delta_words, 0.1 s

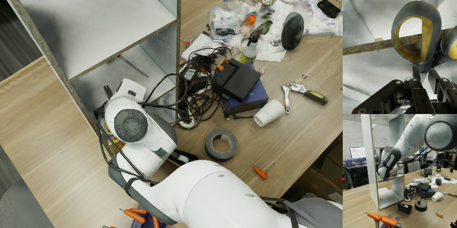R -189 786 428, -30 77 56, -91 -5 -41, 20. Camera 1115, -1 89 45, 100 1 0

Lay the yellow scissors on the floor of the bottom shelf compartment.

R left 1 tipaway 0 open 1
